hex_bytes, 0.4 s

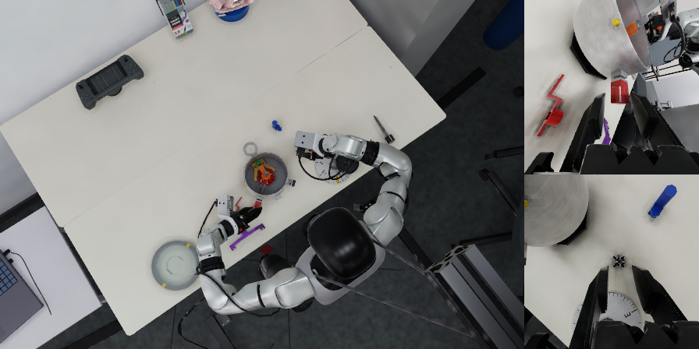R 122 1401 358, -49 86 11, 21 -1 98, 30. L -32 1378 170, 72 45 53, 61 -78 -16, 35. Camera 1440, -1 98 20, 100 1 0

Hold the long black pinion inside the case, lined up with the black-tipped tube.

7F68008A5800800800A4E80080080080080080093A
